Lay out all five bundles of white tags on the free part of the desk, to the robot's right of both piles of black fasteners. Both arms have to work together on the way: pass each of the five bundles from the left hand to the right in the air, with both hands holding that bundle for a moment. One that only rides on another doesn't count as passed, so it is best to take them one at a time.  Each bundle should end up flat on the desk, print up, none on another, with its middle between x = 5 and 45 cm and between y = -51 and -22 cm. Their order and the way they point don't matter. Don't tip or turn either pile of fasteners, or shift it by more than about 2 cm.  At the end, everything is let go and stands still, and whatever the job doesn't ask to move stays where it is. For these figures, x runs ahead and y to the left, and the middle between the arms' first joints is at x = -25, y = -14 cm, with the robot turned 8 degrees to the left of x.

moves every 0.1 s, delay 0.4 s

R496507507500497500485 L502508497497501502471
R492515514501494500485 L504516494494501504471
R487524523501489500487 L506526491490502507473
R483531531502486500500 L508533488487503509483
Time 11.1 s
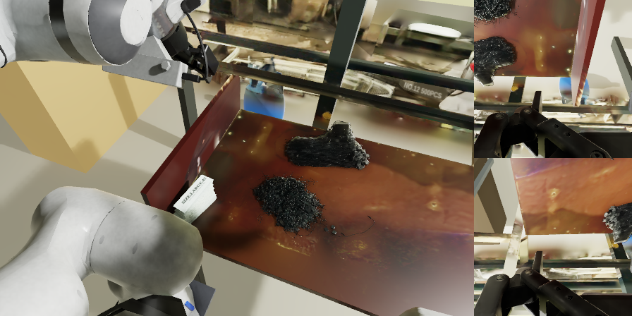C549 R617589328518588543409499541088e544545197 L476590387520588542408502538087e431546244

R481534535503484500500 L509536487485504511492
R485526528503487501500 L507528490487503509500
R485526528503487501500 L506528491487502509500
R484526529503486501500 L505529490486502510500
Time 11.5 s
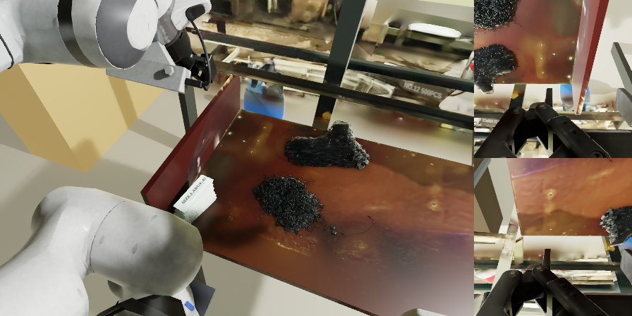C549 R615595332516588544406500535072e547543198 L477596385517591537408501540058e431544246

R482530533504484501500 L505532489485502511500
R485525527503487502500 L504524492487502509500
R485527527503487502500 L504524493487501509500
R485528529503487501500 L503526493486501510500
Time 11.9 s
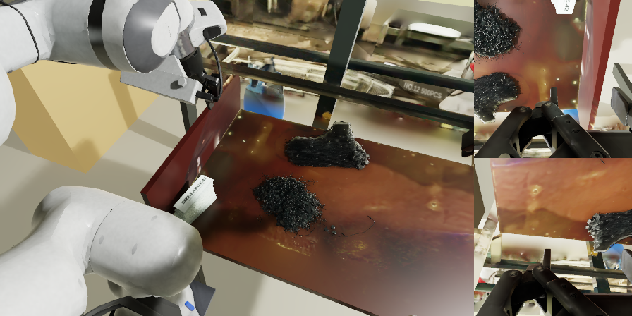C549 R611603339511588547403500523072e555538201 L479606381510596526410498543058e433538251

R482531532503485501500 L504529492485502511500
R485525526502488501500 L504522495487501510500
R486527527502488501500 L503524496487501510500
R486528529503487500500 L502526496486502511500
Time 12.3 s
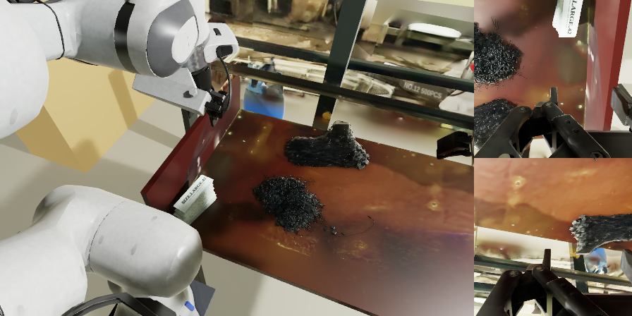C549 R606612347504587549400499510072e563532207 L480616378503599514411497546058e436533258

R484531533503485500500 L502530495485502512500
R488525527502488500500 L502523496487501510500
R489527528502488500500 L502524498487501510500
R490527530502488500500 L501526498486502511500
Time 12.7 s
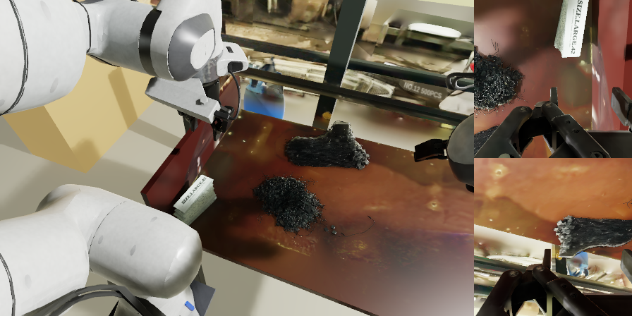C549 R601620354497586551400499497072e573526216 L481625376496600503413495549058e440527267

R487530534503486500500 L500530498485502512500
R491524529502489499500 L500523499487502510500
R491526529502489498500 L500525500487502511500
R491527530503488498500 L499527501486502511500
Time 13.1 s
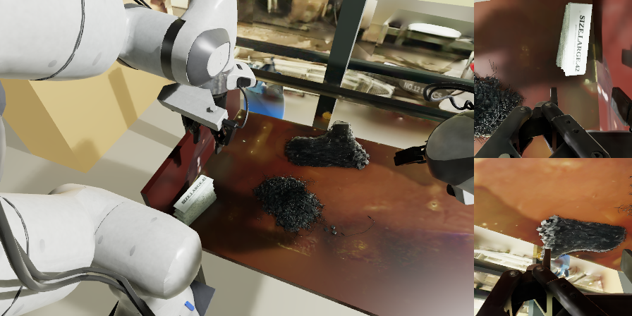C549 R596629360490585551401498484072e583523228 L481634374487599491415494552058e445522279

R489529531503487498500 L499529501486502512500
R492524527503489498500 L499524502488502510500
R493521524502490498500 L499522503488502510500
R495518521503492498500 L499518503490501509500
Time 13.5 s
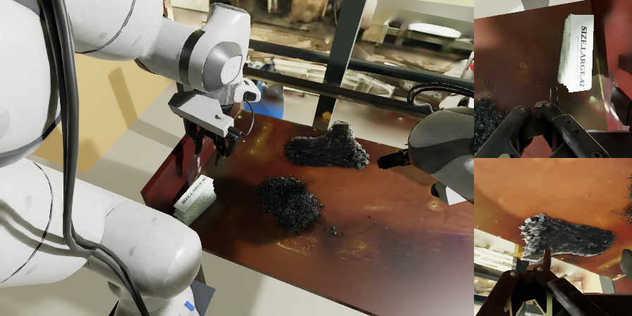C549 R592638367483585550404497472072e592522242 L480643373479596481417493555058e451519292

R495516518503493499500 L499514503491501508500
R496513515503494499500 L499511503492501508500
R495510513503494500500 L499508503493501507500
R496507513503495500500 L499506503494501506500
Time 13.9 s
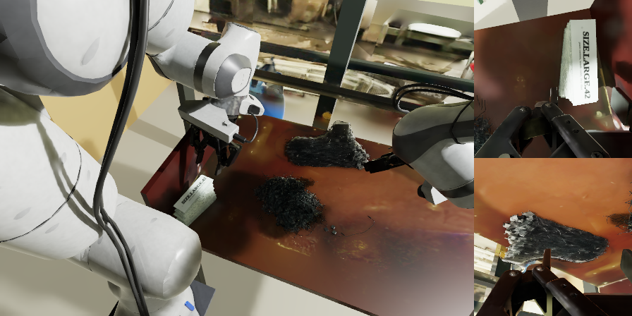C549 R588647372478584549408498461072e599523254 L480651373472591471419493558058e457518305

R496505512503496501500 L499504503495501506500
R495504512503497501500 L499503502495501506500
R495503512504497502500 L499502502496501505500
R495503511504497502500 L499502502496500505500
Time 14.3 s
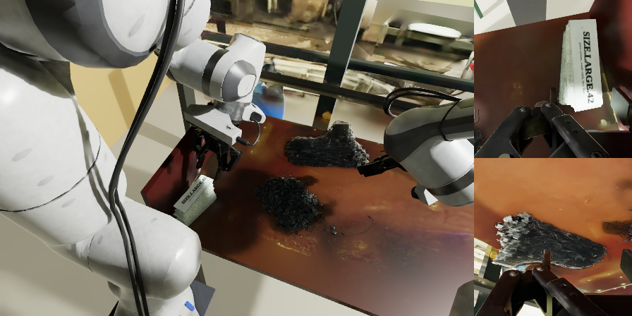C549 R587652375476585547410500455072e603525261 L479656373467588466420493559058e461519313

R496502510504497502500 L499500502497500505500
R497499509503498502500 L500498502497500504500
R498497509503499502500 L500497502498500504500
R498496508503499502500 L500495502498500503500
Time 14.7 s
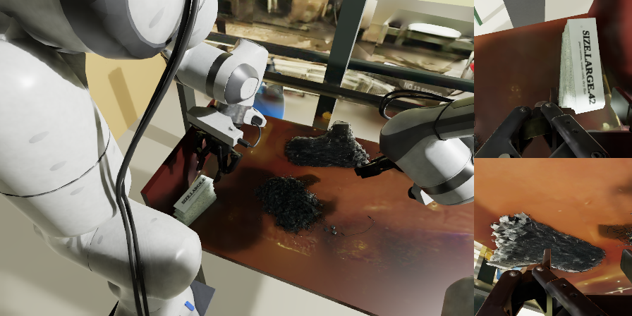C549 R586654376476585547412500453072e604526264 L479658373465586464420493560058e463520317

R499497508503499502500 L500495502499500503500
R499497507503499502500 L500494501499500503500
R499497507503499502500 L500495501
R499498505 L501497501
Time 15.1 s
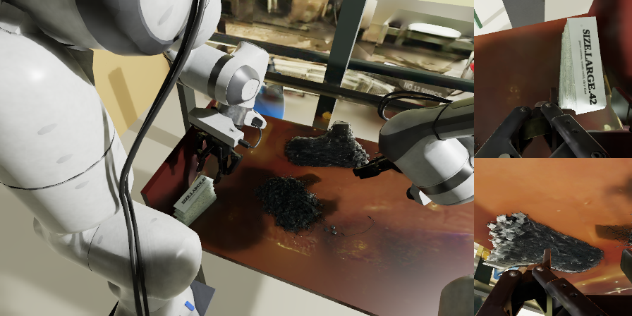C549 R585655376475585547412500452072e606527265 L479659373464585462420493560058e464520319

R499498503
Re499499501
hold
hold
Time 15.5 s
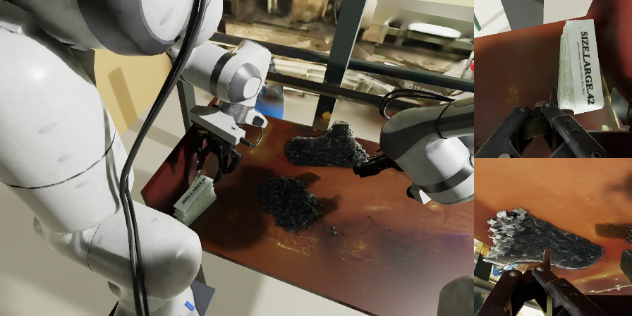C549 R585654378473583548413500451072e608528265 L479658373462584462421492560058e464521319

hold
hold
hold
R502501498
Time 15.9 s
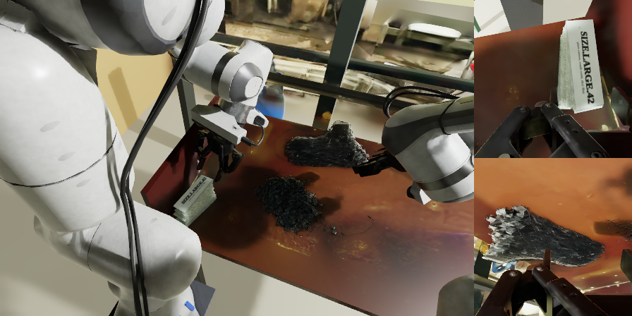C549 R585654378472582549413500451072e609529265 L479658373462584462421492560058e464521320

R503501498
R503501498
R502501498
R502501499
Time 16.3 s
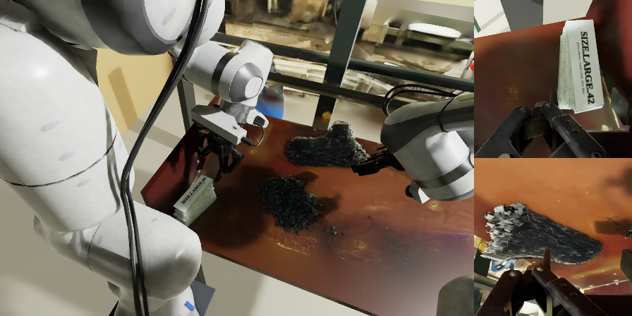C549 R584654379472582549413499451072e609529265 L479658373462584462421492560058e464521320

hold
hold
hold
hold
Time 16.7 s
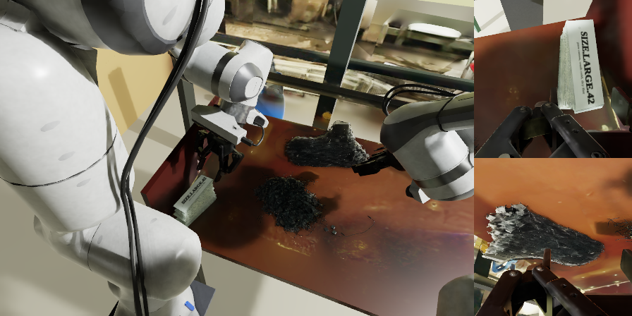C549 R585654378473583549413500451072e608528265 L479658373462584462421492560058e464521320

hold
L493508499
L487516498
L488516498
L491515498
L495516499
L498518500
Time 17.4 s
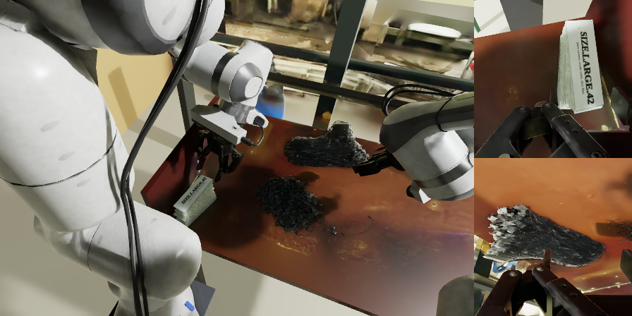C549 R585654378473583549413501451072e607528266 L478658373461584461421491561058e464521320

L499520500
L498522500
L498518500
L498514500
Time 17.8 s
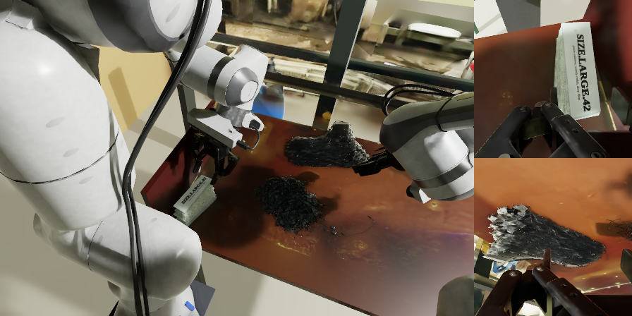C549 R585654378473583549413501451072e607528266 L476661373461583461421491560058e465521322

L498510501
L499508501
L499506500
L499504499
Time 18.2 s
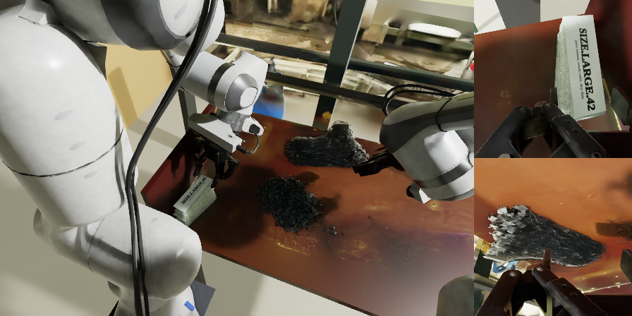C549 R585654378473583549413501451072e607528266 L476665373461583461421492561058e466522324

L499502499
hold
L500500500500500500460
L500499500500500500460
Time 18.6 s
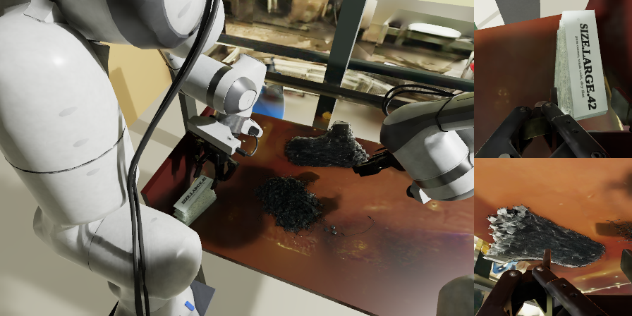C549 R585654378473583549413500451072e607528266 L476666373462584461421492560058e466522325

L500499500500500500460
L500499500500500500460
L500499500500500500462
L500499500500500500465
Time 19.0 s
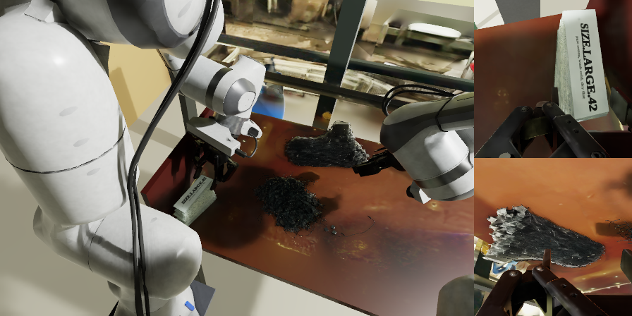C549 R585654378473583549413500451072e608528266 L476667373462584462421492560047e466522325

L500499500500500500465
L500499500500500500465
L500492500
L500485500
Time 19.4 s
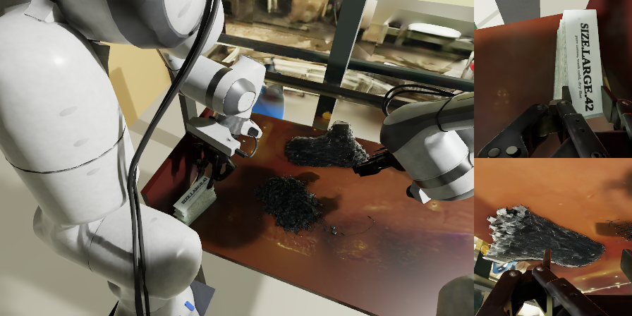C549 R585654378473583549413500451072e608528265 L476667373462584462421492560035e466522325

L514482506500495500490
L527479512499490500490
L531481511498489499490
L539485513498487499490
L545490513497485499490
L550494514496484499490
L554497516495483500490
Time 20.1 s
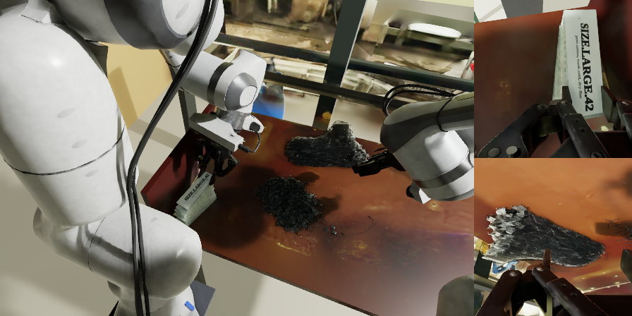C549 R585654378473583549413500451072e608528265 L479663376465585461417491555035e466522325

L555498517495483500490
L555499518495482499490
L555499518495482499490
L555498518495482499490
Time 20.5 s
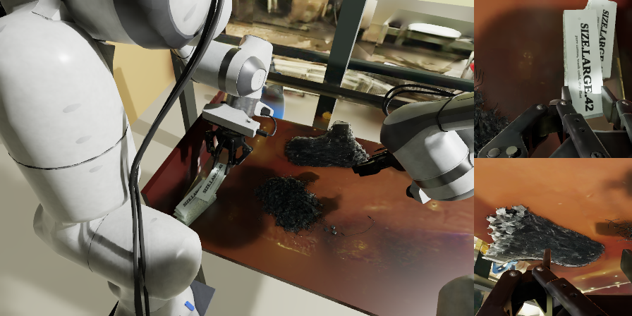C549 R585654378473583549413500451072e608528265 L491660381473587458410492542035e468524328

L556497518495483499490
L557497517495483499490
L557497517495483499490
L557498517495483499490
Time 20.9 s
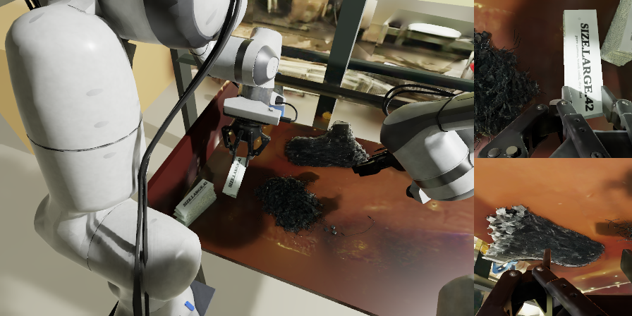C549 R585654378473583549413500451072e608528265 L505660387482587454403494525034e472527335

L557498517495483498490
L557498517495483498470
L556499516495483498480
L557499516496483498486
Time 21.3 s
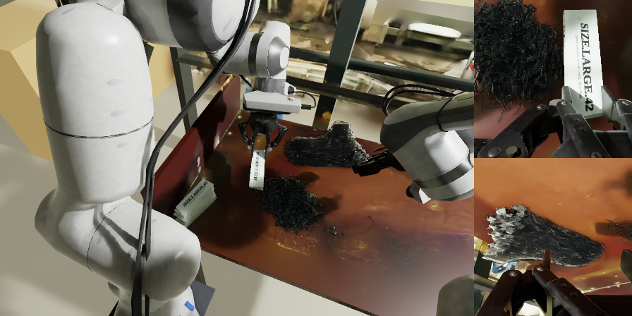C549 R585654378473583549413500451072e608528265 L519660392492587451400495508029e476531340

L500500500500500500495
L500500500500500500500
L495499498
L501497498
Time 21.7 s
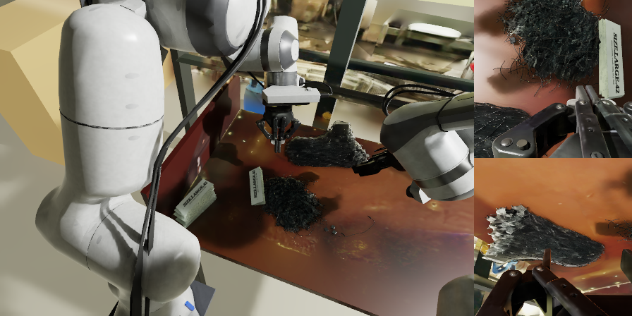C549 R585654378473583549413500451072e608528265 L533660398502587450401497490000e479535345

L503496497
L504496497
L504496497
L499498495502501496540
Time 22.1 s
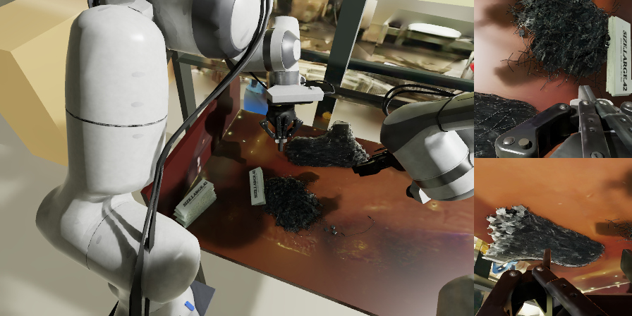C549 R585654378473583549413500451072e608528265 L532661399501587450401495489000e480536346

L494500494504501493540
L484506490509502488540
L475509486512502484537
L467512482515502481528
L463512479516502480519
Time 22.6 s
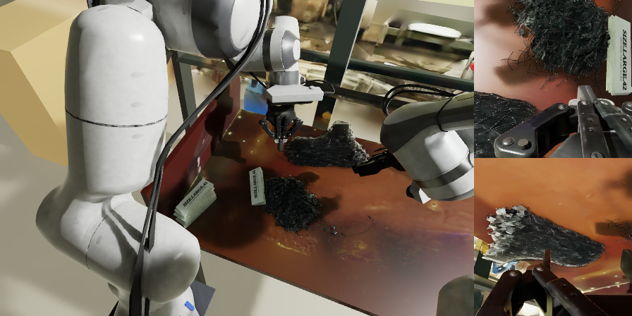C549 R585654378473583549413500451072e608528265 L532661399502588452401497490011e479535345

L472506481512501486511
L476506481511501487500
L483506484511502488500
L485508486511502488500
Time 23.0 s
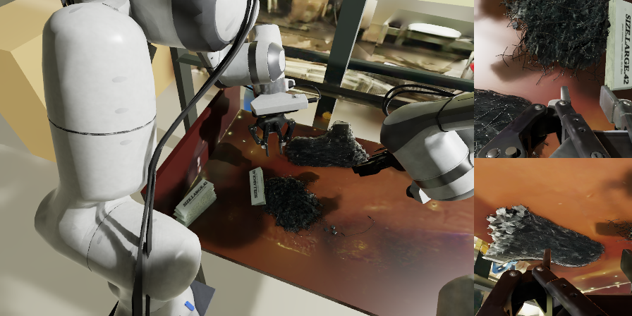C549 R585654378473583549413500451072e608528265 L525666398517592464401515492045e474530339

L488506489508502491500
L490505491507501492500
L494504493506501493500
L496504494506501493500
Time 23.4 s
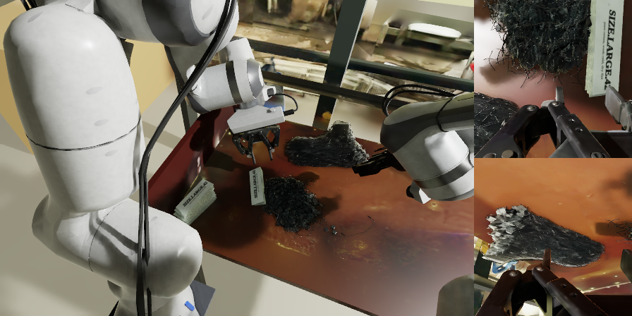C549 R585654378473583549413500451072e608528265 L518669394528592473404527494047e470526333

L496504494506502493500
L496504494506502494500
L496504495505501494500
L496504495505501494500
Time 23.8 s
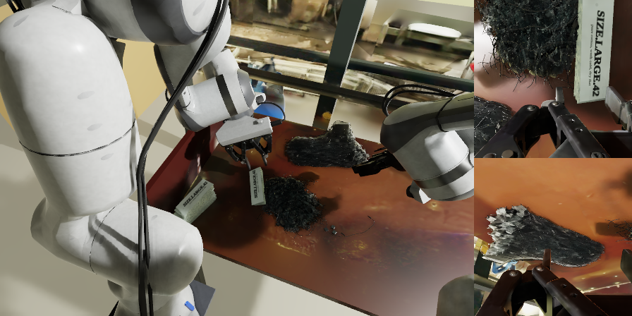C549 R585654378473583549413500451072e608528265 L515672392533592479406533496047e468525331

L498502496504501495500
L499500497503501497500
L501498499502501498500
L502497500
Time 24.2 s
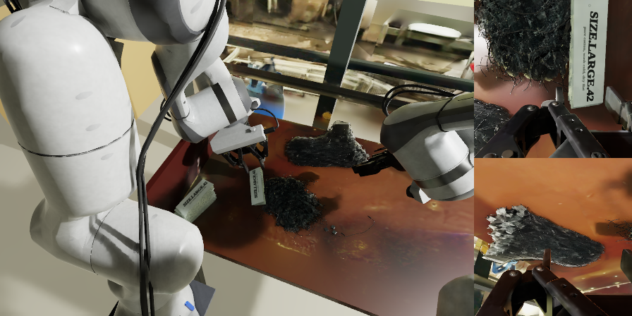C549 R585654378473583549413500451072e608528265 L514674391538591482408538499047e468525331

L502497500
L502497500
L501497500
L501498499
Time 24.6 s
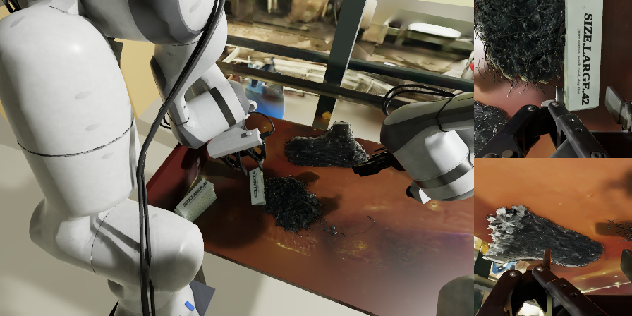C549 R585654378473583549413500451072e608528265 L513675390539591483408539500047e468525331

hold
hold
hold
hold
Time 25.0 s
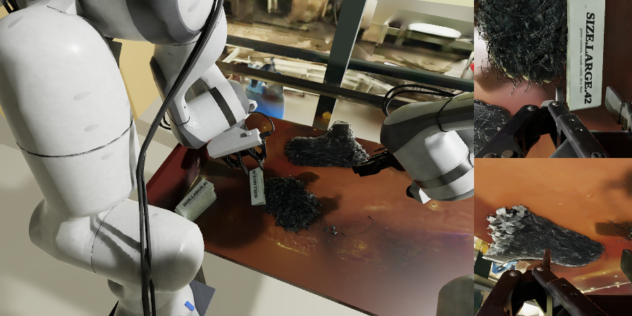C549 R585654378473583549413500451072e608528265 L513674391540590484409541501047e467525331

hold
L500503501
L500506502500499501500
L500507502
L501508501
L503510501
L504513501
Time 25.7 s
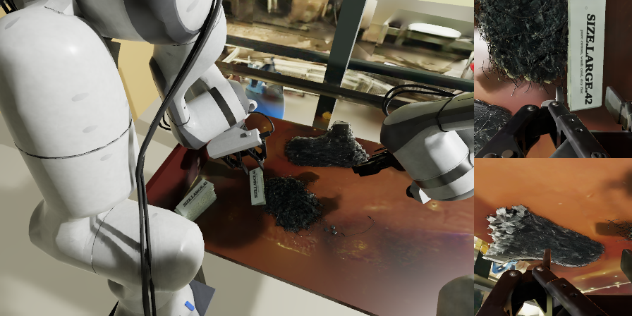C549 R585654378473583549413500451072e608528265 L513674390540590485409541501047e467524330

L505514501
L505516501
L506517502
L506516503
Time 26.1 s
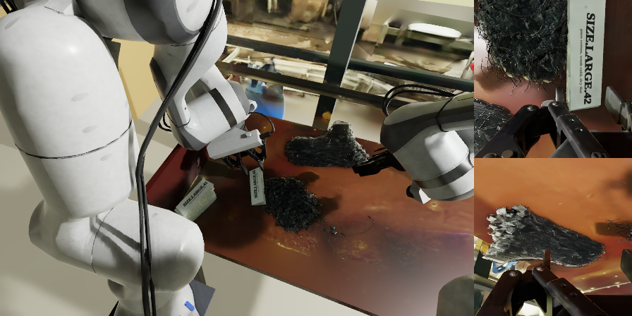C549 R585654378473583549413500451072e608528265 L513675390540590486409541500047e467525331

L505514504
L505511505
L505509506
L505507507
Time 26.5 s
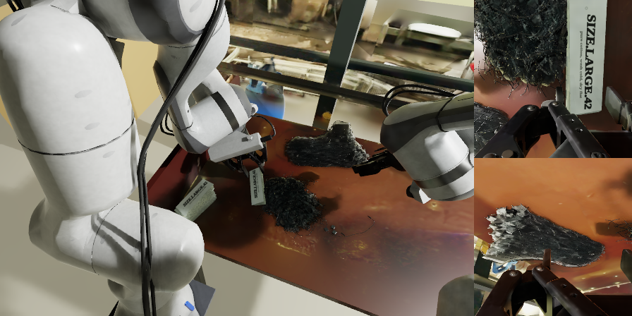C549 R585654378473583549413500451072e608528265 L514677389540591485408540500047e468525332

L505507507
L505507506
L504506503
L502504501
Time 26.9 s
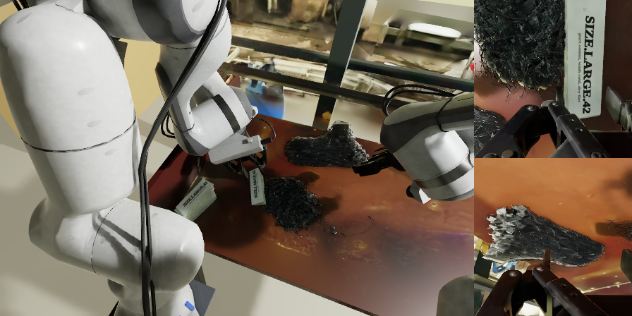C549 R585654378473583549413500451072e608528265 L514678389540591485408540500047e469526334

hold
hold
L499498500
L499498500
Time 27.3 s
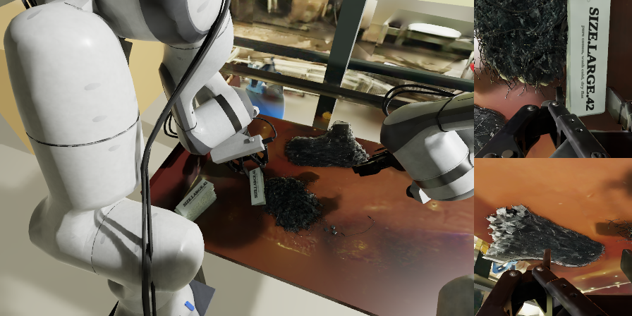C549 R585654378473583549413500451072e608528265 L515680391540590485408540500047e469527336

L499498500
L499498499
L499498499
L499497499
L499497499
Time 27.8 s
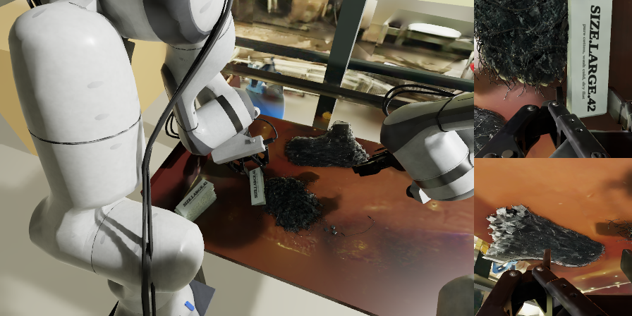C549 R585654378473583549413500451072e608528265 L515681391540591484408540500047e470528336

L500497499
L500498499500500500460
L500498499500500500460
L499498498500500500460
L499499498500500500464
L499499498500500500464
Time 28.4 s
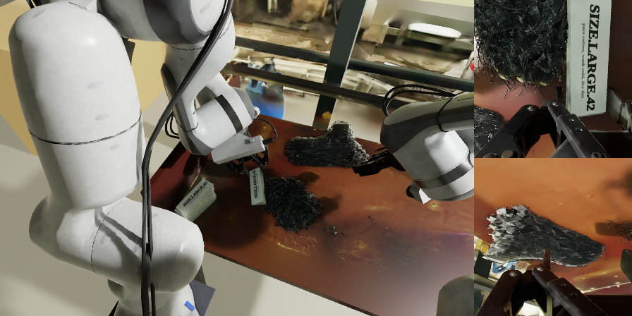C549 R585654378473583549413500451072e608528265 L515680391540591485408540500045e470528336

L499499498500500500464
L499499498
hold
L499495499
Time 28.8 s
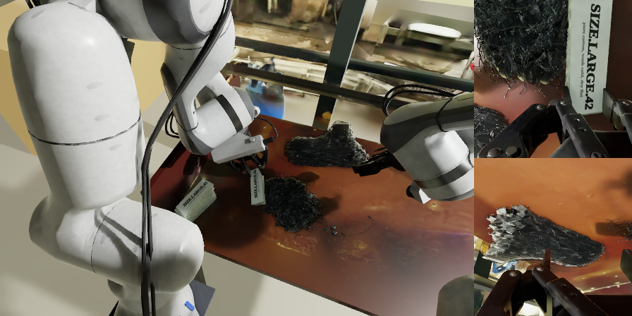C549 R585654378473583549413500451072e608528265 L515680391540591485408540500035e470527336

L498491499
L498484500
L497479499
L497483498
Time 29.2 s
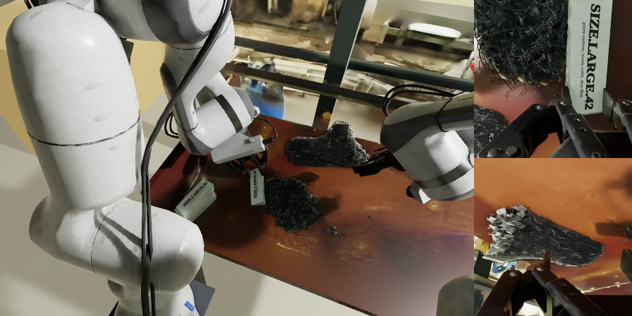C549 R585654378473583549413500451072e608528265 L515680391540591485408540500035e469527335

L498488496
L499494495
L500498495497500501490
L500499496497500501490
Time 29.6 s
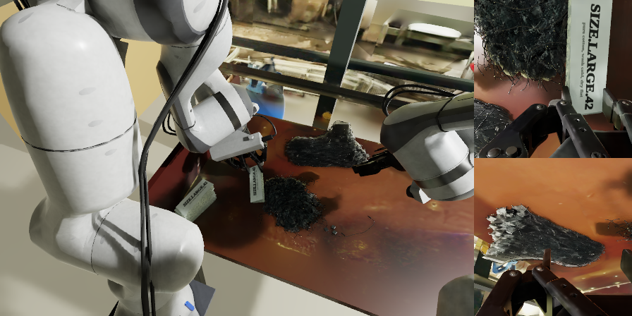C549 R585654378473583549413500451072e608528265 L515676392540591487409541501035e468526332

L500499498
hold
hold
L501499502
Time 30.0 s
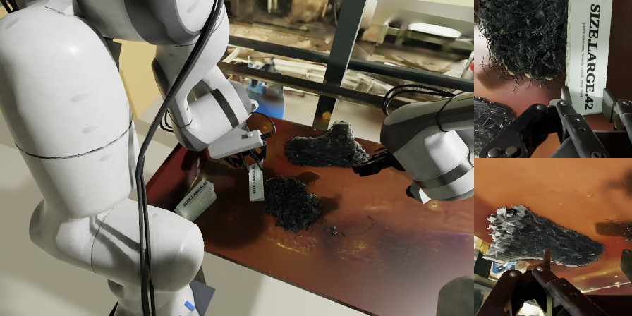C549 R585654378473583549413500451072e608528265 L514674391540591486408540501035e468524330

L501499502
L501500502
L501500502
L501500502
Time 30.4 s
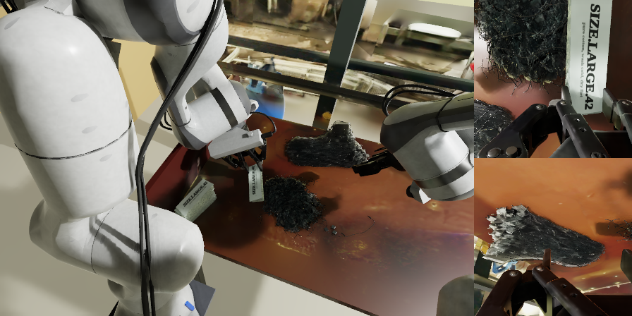C549 R585654378473583549413500451072e608528265 L514674390539591485408540500035e467524330

hold
hold
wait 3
L504489502499497503490
L508476504498493506490
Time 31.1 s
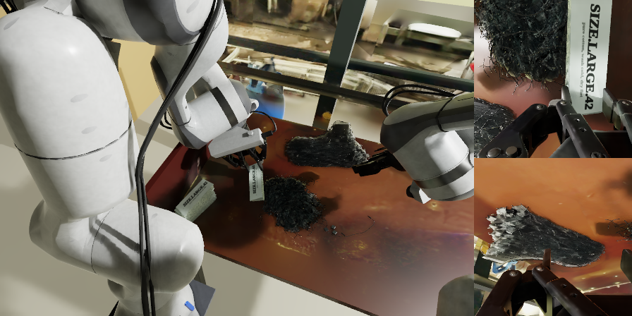C549 R585654378473583549413500451072e608528265 L514674391540591485408540501035e467524330

L520469509498490508490
L531466512498489509490
L537467514498488510490
L529478510498491507490
L531486512498491507490
L533491513498490508490
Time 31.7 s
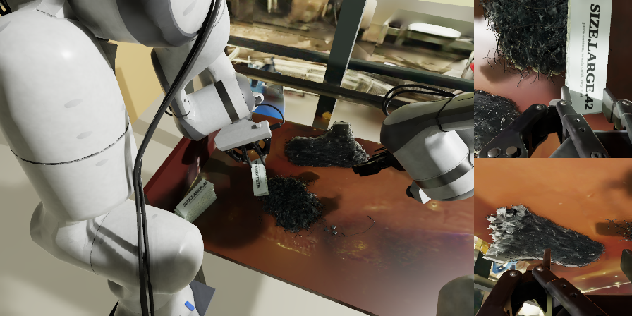C549 R585654378473583549413500451072e608528265 L518668393534593486406533493035e467523327

L540493517497489509490
L535498514498492507490
L539502516497491507490
L541506518497490508490
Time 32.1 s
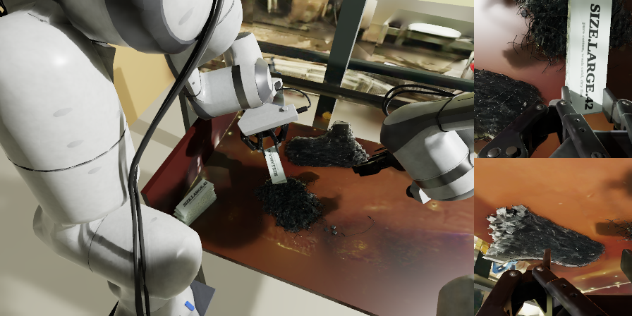C549 R585654378473583549413500451072e608528265 L527660396527596487405524483035e469523325

L546506520496489509490
L539506517497492507490
L542508518497492507490
L544509518497491508490
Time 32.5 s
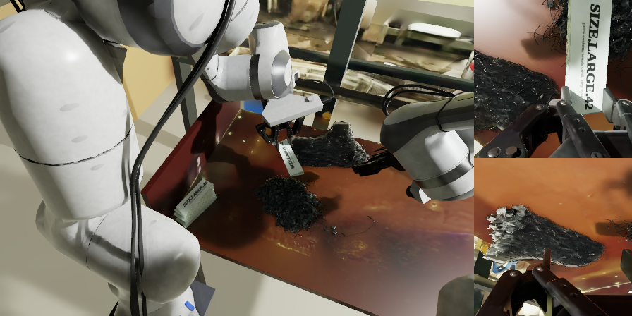C549 R585654378473583549413500451072e608528265 L537658400520597488405516473035e473525328

L549509519497490509490
L542509516498492507490
L545512512498492507490
L543513509497491508490
